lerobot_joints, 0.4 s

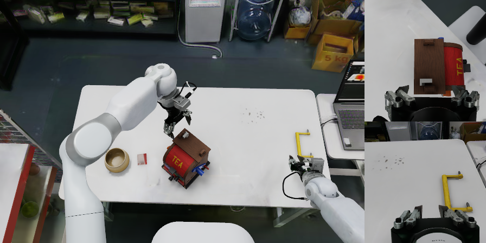R joints -16 14 -49 90 90 -9 14, 545 -463 69, 71 1 -71, -1 -100 -2, 34. L joints 137 80 -82 -51 -46 -13 75, 578 26 228, -18 -19 -96, -75 66 1, 88. Camera 48 -13 1338, 46 3 -89, 3 -100 -2
{"right_j1.pos": -16.0, "right_j2.pos": 13.8, "right_j3.pos": -49.5, "right_j4.pos": 89.8, "right_j5.pos": 89.9, "right_j6.pos": -9.4, "right_j7.pos": 13.6, "right_grip.pos": 38, "left_j1.pos": 137.3, "left_j2.pos": 80.2, "left_j3.pos": -81.5, "left_j4.pos": -50.7, "left_j5.pos": -46.3, "left_j6.pos": -13.2, "left_j7.pos": 75.2, "left_grip.pos": 98}

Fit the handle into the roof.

{"right_j1.pos": -16.2, "right_j2.pos": 15.4, "right_j3.pos": -49.8, "right_j4.pos": 84.0, "right_j5.pos": 88.6, "right_j6.pos": -8.8, "right_j7.pos": 10.3, "right_grip.pos": 39, "left_j1.pos": 137.3, "left_j2.pos": 80.2, "left_j3.pos": -81.5, "left_j4.pos": -50.7, "left_j5.pos": -46.3, "left_j6.pos": -13.2, "left_j7.pos": 75.2, "left_grip.pos": 98}
